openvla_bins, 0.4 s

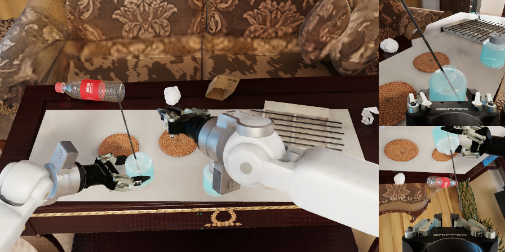R -53 -33 906, -52 -27 81, -85 18 -49, 15. L -123 108 1078, 72 -3 70, 58 58 -57, 68. Camera 886, -2 -69 -72

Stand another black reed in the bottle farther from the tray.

171 143 131 109 127 173 40 128 128 128 128 128 128 143
